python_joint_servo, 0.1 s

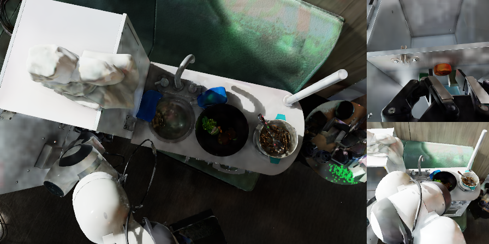R joints -15 44 24 -110 -113 136 136, 689 18 -54, 60 -43 -67, 61 79 3, 47. Camera 406 -201 1051, 16 -6 -99, -33 -95 0
arm.servo_j([-0.263, 0.770, 0.419, -1.920, -1.968, 2.382, 2.366])
arm.gripper.move(0.047)

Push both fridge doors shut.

arm.servo_j([-0.259, 0.688, 0.443, -2.013, -1.941, 2.360, 2.371])
